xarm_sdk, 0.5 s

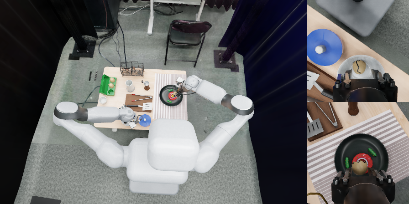R 525 -142 114, 11 25 -96, 90 -43 -1, 43. L 295 228 54, 11 7 -99, -59 81 -1, 54. Camera -21 28 1351, 35 1 -94, 5 -100 1
right.set_servo_cartesian([525.0, -141.6, 113.9, -179.5, -15.8, 64.4])
right.set_gripper_position(417)
left.set_servo_cartesian([294.8, 228.4, 53.7, -179.3, 7.4, -143.9])
left.set_gripper_position(526)

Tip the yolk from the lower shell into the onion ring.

right.set_servo_cartesian([486.6, -69.8, 111.3, -177.2, -18.6, 62.2])
right.set_gripper_position(356)
left.set_servo_cartesian([325.8, 253.5, 102.7, -179.5, 8.4, -138.8])
left.set_gripper_position(533)
